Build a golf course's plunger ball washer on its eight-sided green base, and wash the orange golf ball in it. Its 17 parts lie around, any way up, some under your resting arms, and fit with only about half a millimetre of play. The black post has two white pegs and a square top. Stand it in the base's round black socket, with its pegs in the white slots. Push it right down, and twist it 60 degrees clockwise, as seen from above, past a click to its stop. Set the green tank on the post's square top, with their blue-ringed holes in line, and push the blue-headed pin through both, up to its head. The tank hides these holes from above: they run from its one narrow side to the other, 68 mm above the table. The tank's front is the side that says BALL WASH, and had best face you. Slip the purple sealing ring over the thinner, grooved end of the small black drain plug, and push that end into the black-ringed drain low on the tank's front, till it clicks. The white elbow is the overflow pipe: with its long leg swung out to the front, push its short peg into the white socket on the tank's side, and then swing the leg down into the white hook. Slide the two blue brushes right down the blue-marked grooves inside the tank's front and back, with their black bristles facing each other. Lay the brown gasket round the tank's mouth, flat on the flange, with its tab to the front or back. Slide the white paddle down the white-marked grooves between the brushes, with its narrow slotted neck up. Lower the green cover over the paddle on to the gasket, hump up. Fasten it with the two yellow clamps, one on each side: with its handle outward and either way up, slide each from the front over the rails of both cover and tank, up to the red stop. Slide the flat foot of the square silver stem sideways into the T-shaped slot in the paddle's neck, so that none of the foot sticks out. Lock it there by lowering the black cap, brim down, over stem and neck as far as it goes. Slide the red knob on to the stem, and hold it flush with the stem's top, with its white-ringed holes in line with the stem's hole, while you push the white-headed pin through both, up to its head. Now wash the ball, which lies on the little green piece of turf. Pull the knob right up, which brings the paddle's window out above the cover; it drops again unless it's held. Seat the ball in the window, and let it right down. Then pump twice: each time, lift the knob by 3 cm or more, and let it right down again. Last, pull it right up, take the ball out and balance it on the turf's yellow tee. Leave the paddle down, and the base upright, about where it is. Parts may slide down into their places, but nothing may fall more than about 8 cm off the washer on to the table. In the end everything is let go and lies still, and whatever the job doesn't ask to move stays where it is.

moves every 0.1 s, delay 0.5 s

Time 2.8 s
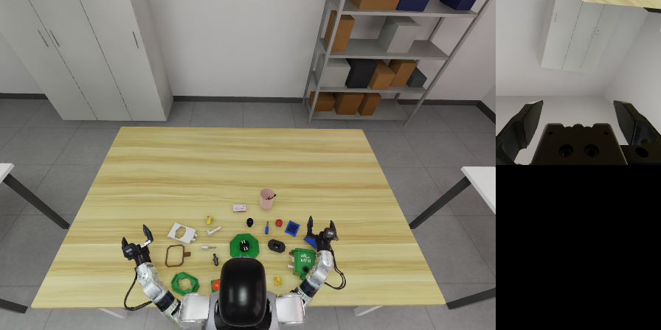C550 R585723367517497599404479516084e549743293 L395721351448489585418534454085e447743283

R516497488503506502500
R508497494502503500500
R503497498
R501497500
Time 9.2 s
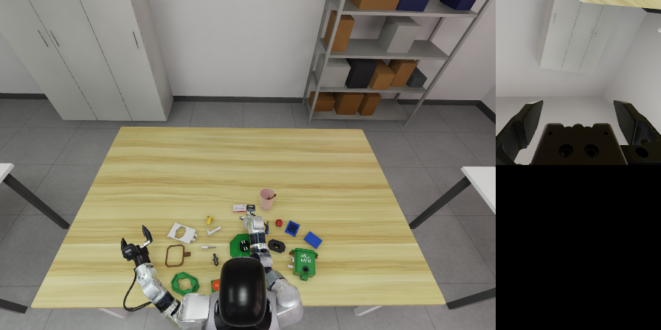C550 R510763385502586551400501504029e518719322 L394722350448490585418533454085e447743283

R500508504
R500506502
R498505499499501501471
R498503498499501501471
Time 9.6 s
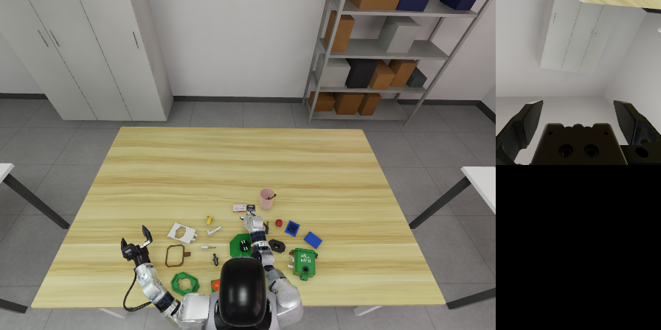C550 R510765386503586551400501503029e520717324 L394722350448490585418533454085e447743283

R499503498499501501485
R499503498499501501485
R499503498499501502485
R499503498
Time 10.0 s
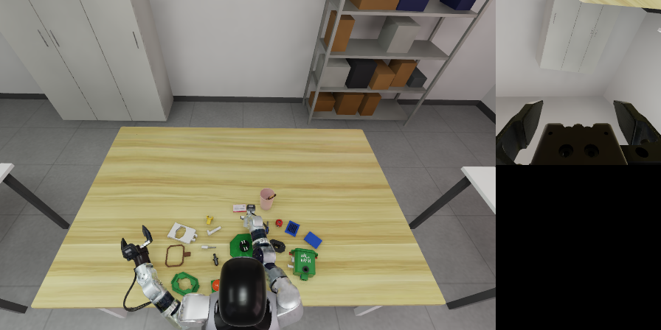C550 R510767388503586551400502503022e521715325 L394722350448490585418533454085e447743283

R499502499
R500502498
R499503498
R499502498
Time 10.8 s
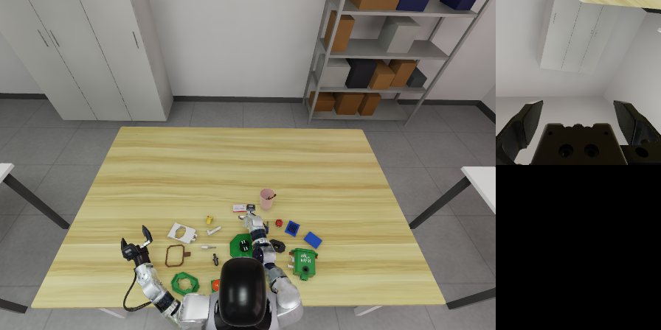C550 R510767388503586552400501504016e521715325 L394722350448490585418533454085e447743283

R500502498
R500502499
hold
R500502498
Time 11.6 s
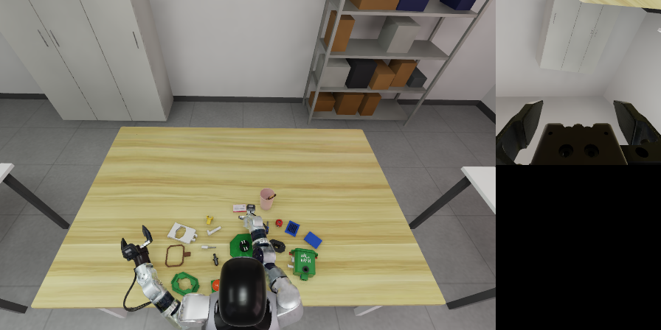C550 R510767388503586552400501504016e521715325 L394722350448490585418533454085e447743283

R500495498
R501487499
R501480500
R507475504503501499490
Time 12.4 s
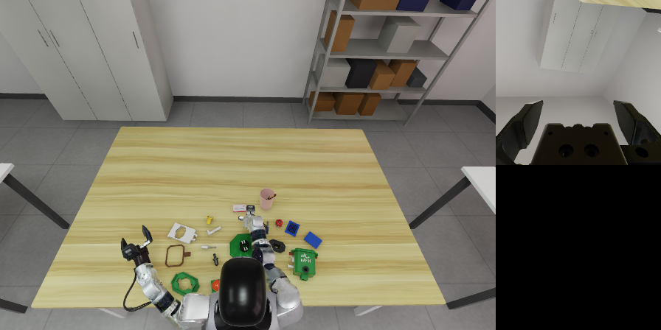C550 R509766386502587549400500503015e520716325 L394722350448490585418533454085e447743283

R470459525527469508490
R454458518524463510490
R450461510521461510490
R454466500518459508490
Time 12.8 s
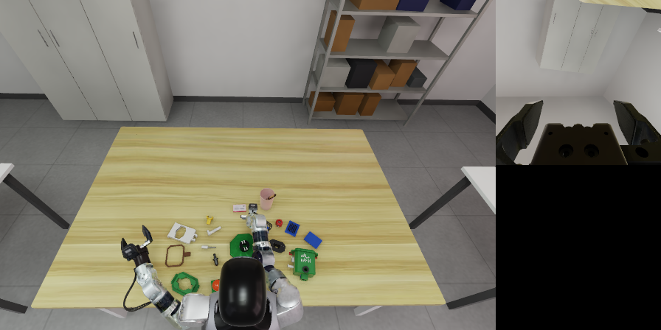C550 R512762386498585552400498500015e521719323 L394722350448490585418533454085e447743283

R459470493516458506490
R468474484513457502490
R475478478512457499490
R487485472510458494490
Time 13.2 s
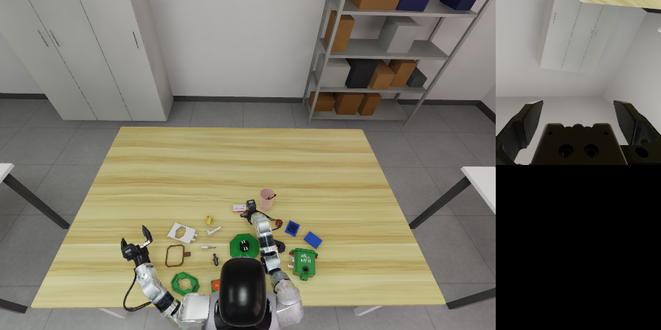C550 R504753392469569565407492465015e528724322 L394722350448490585418533454085e447743283

R495490468508458491490
R506498465506459486490
R513505463505461482490
R521514460503463478490
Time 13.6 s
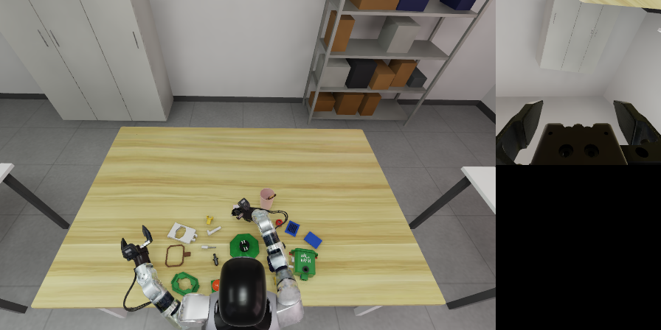C550 R492746389436558550436494424015e535722324 L394722350448490585418533454085e447743283

R524518459502464476490
R521515466502471480490
R517513474502477484490
R511507484502485489490
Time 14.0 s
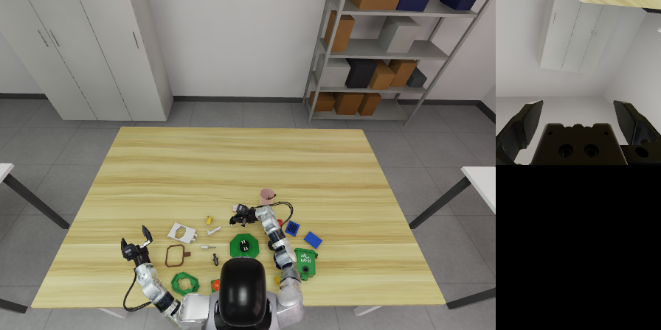C550 R491746376425564517480502402015e541718326 L394722350448490585418533454085e447743283

R509504490502489492490e507490502
R505499497502495496490e507489502
R501495501502498500490
R495494502502499502490
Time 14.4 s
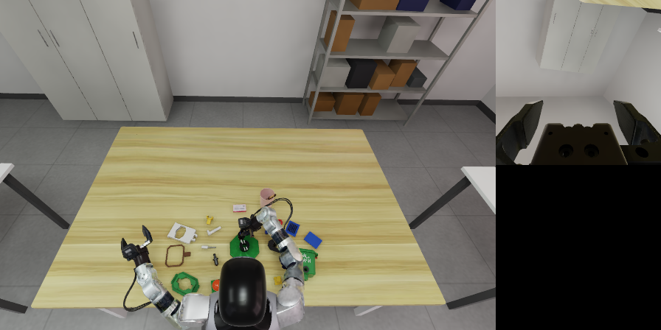C550 R499754362443582489519501402015e545717326 L394722350448490585418533454085e447743283

R497492505503500502490
R498492506503500502490
R498492506503500502490
R498493505503500502490
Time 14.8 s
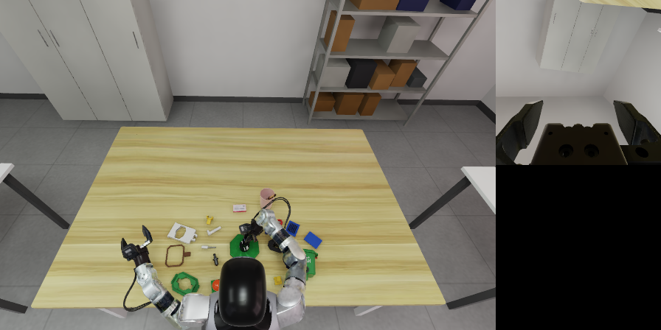C550 R503757357454587482531497405015e547715326 L394722350448490585418533454085e447743283

R499495504
R499497502
R499498501
hold
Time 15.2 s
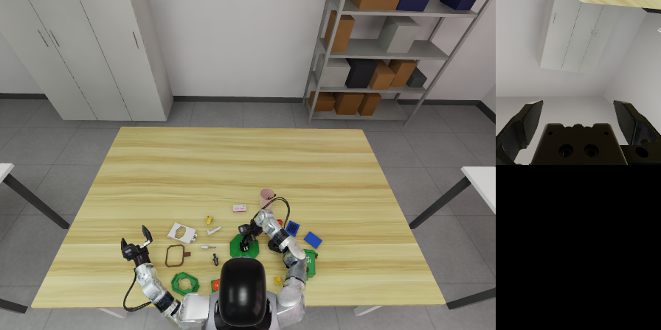C550 R502757357454587482532497405015e547715326 L394722350448490585418533454085e447743283

hold
hold
hold
hold
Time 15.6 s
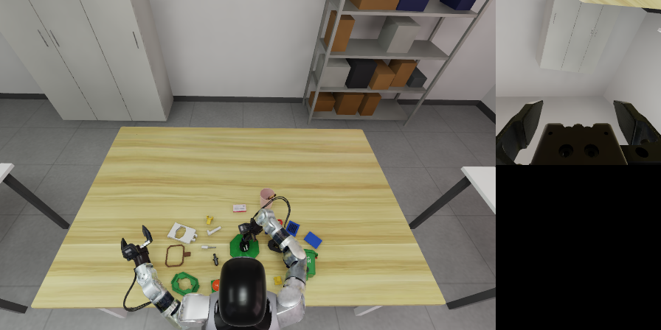C550 R502756358453587484531499405015e547714326 L394722350448490585418533454085e447743283

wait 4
R500502499500499501490
R499504497499499502490
R500504497
R500503498
R500503499
R501505499
R500506499e502495501
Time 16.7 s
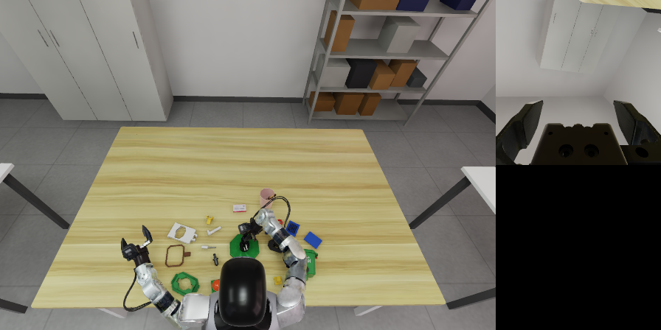C550 R502755358453587484532500405015e547714326 L394722350448490585418533454085e447743283

R500506498e502495501
R501507497
R500508497
R501509499
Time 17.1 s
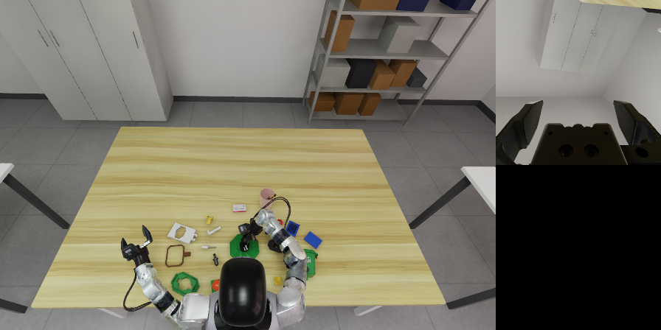C550 R501756358452586483533500406015e547715326 L394722350448490585418533454085e447743283

R501511499
R501509498
R501510499
R500511500e499498501
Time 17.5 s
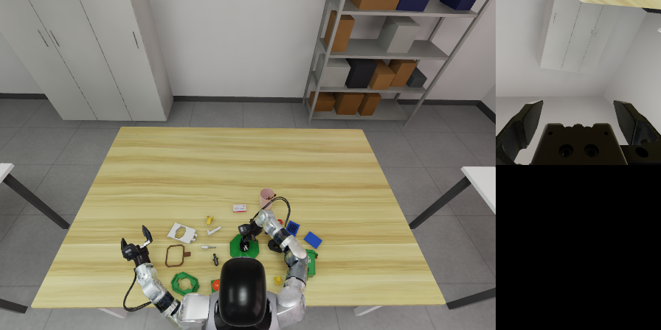C550 R501757358451586483533500406015e548714326 L394722350448490585418533454085e447743283

R500509500e499496502
R500509500
R500509500
R501509500
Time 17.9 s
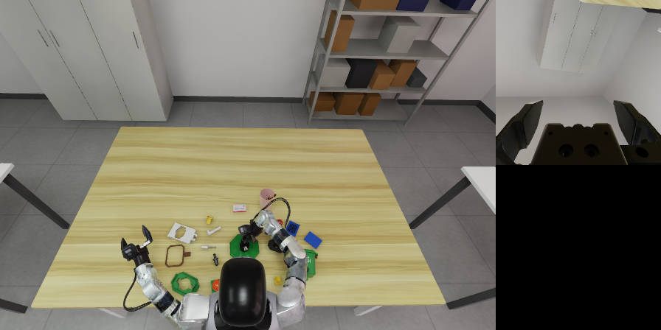C550 R501759358451586483533499406015e547714326 L394722350448490585418533454085e447743283

R501510500
R500511500
R500510500
R500507500
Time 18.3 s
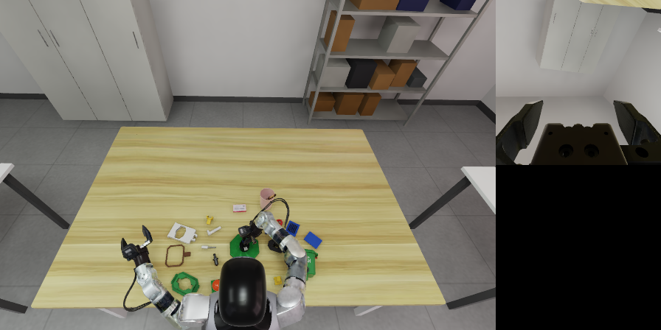C550 R501761358452586482533499406015e547714326 L394722350448490585418533454085e447743283

R500506500
R500505500
R500505500
R500505500
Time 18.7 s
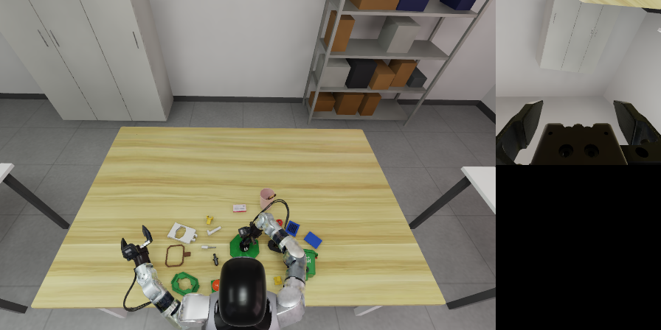C550 R501764358451585482533499406015e546714326 L394722350448490585418533454085e447743283

R500505500
R500500500
R500500500500500500490
hold
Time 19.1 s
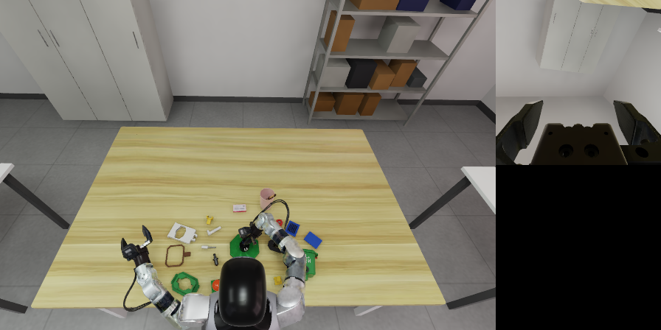C550 R501764358451585482533499406015e546715326 L394722350448490585418533454085e447743283

hold
hold
R500501501500508500490
R500501501500515500490
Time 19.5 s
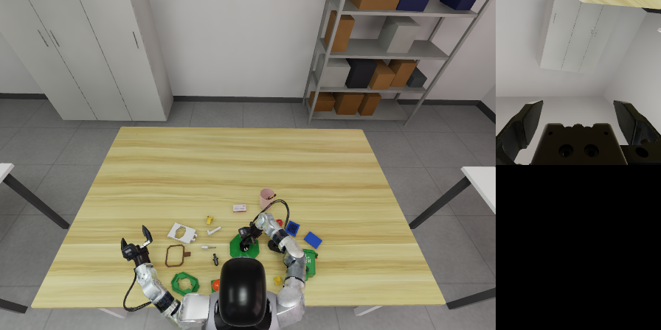C550 R501764358451585482533499406015e546715326 L394722350448490585418533454085e447743283

R500501501500521500490
R500499501500522500490
R500499501500523500490
R500499501500523501490
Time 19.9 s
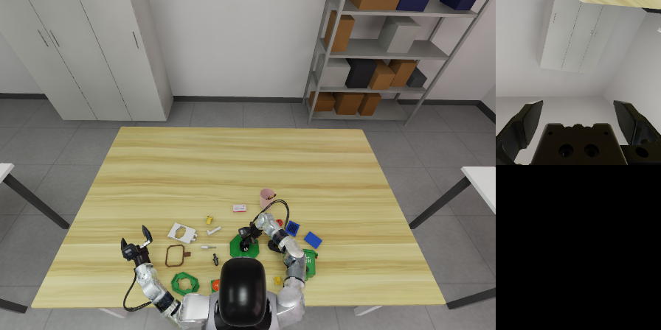C550 R501764358451585482533499405015e546715326 L394722350448490585418533454085e447743283

R500500501499523501490
R500500501499523501490
R500500501499523500490
R500500501500522500490
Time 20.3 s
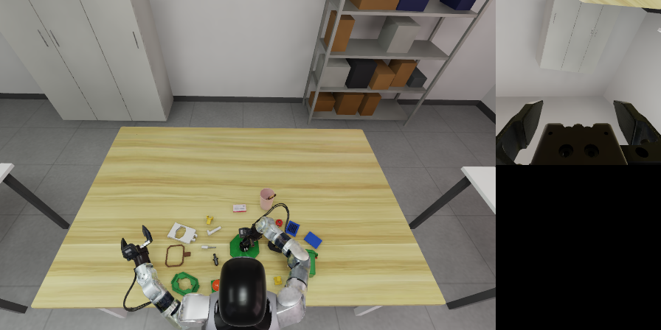C550 R501764358449586494511500401015e551716324 L394722350448490585418533454085e447743283

R500500501500522500490
R501501501500522501490
R501501501500519501490
R501501501500515500490
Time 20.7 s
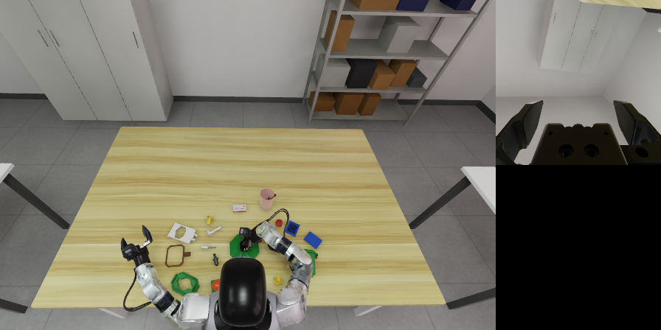C550 R502764358449586508484499401015e553719322 L394722350448490585418533454085e447743283

R501501501500512500490
R501501500500512500490
R501501499500511501490
R502501500500512500490
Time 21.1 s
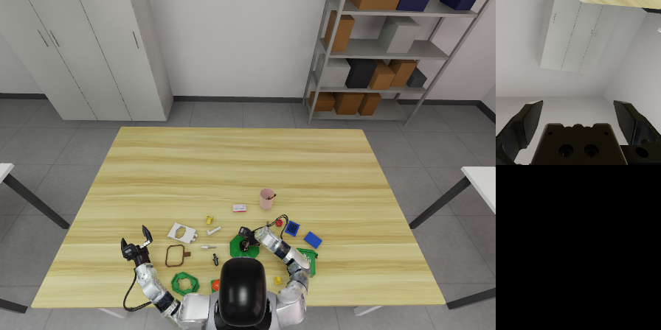C550 R502764358453586520459499409016e551724320 L394722350448490585418533454085e447743283

R501501500500511500490
R503501500500512500490
R502501500500511500490
R501501500500511500490
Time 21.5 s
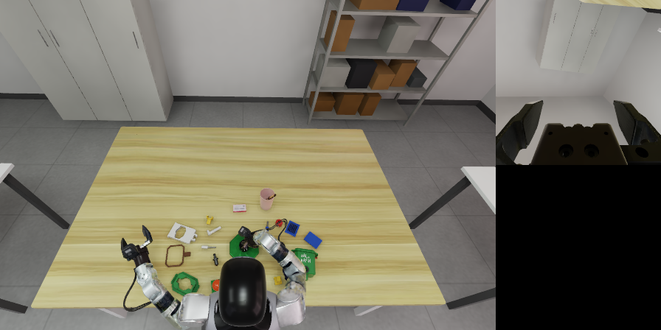C550 R502764359456586527446499416015e548728318 L394722350448490585418533454085e447743283

R502501500500507499490
R501501499500503500490
R501501499
hold
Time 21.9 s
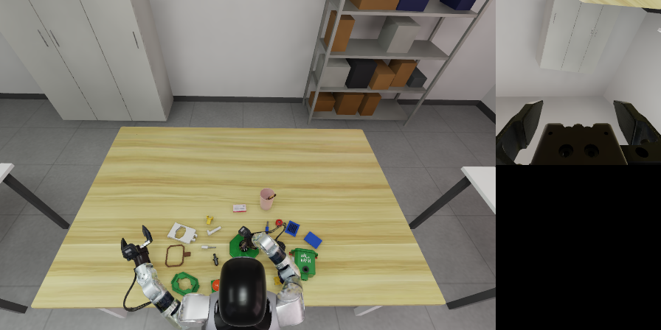C550 R502764359460586533435499424015e544731316 L394722350448490585418533454085e447743283

hold
hold
hold
hold
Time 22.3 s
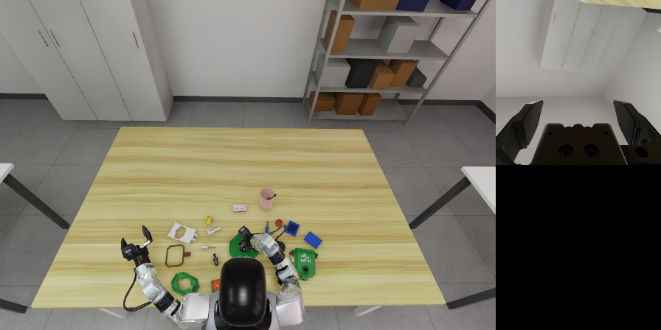C550 R502764359463586536430500429015e543732316 L394722350448490585418533454085e447743283

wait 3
R500501499500500500514
R500501499500500500509
R500501499500500500507
R498500499
R498500499
R498500499
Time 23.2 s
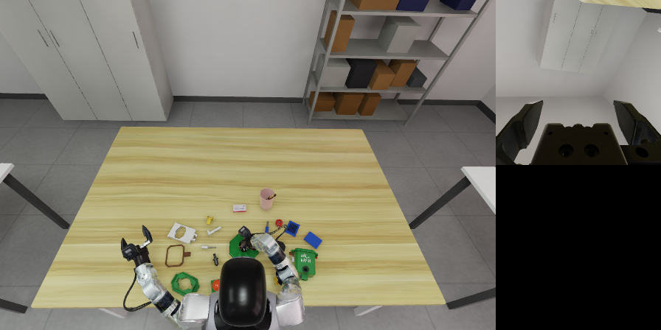C550 R502764359463586536430499429016e543732315 L394722350448490585418533454085e447743283

R498500499
hold
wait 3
R501498499
R502496498
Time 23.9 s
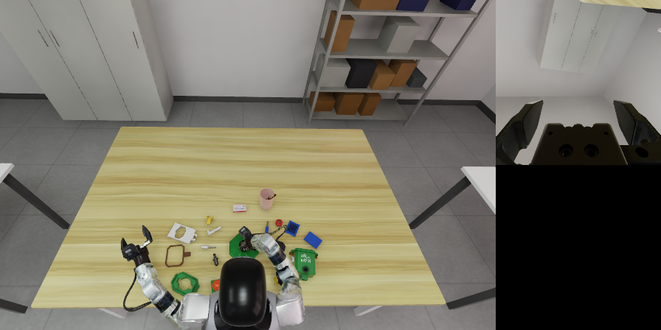C550 R502765359463586537429500429024e543732315 L394722350448490585418533454085e447743283

R501494497
R501492498
R502489496
R505486494
R504484491498502507500
R503485489496505513500
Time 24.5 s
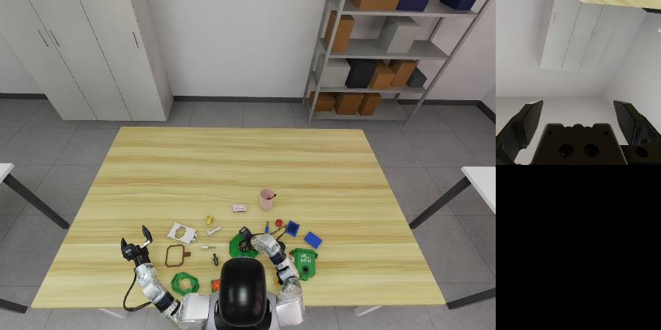C550 R503764358464586537429501429024e544732315 L394722350448490585418533454085e447743283

R516482492499513520517
R531478495503520523517
R550474497509524517510e542506458
R558471498512524509500e545496457
